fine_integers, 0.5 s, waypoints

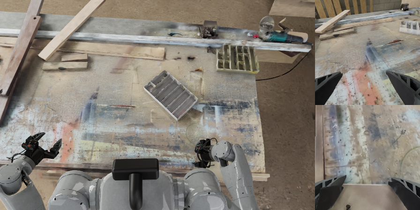R 200 -270 12, 13 43 -89, 96 -27 1, 79. L 258 412 177, 77 -28 -57, -36 -93 -3, 79. Camera -27 -46 1275, 37 -2 -93, -2 -100 2
19993,-27049,1203,-22430,-17057,-5402,7880,25843,41223,17661,26148,-5089,13758,7880

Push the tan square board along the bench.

18833,-30279,1052,-22505,-16965,-5292,7880,25843,41223,17661,26148,-5089,13758,7880
